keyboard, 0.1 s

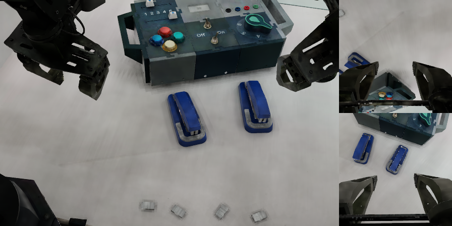R 201 358 360, -15 88 45, 87 -10 48, 68. L -153 403 364, 6 98 17, -90 -2 44, 68. Camera 567, 0 80 61, 100 0 0

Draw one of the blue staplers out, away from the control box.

R> a1 f4 w3 L> a6 w1
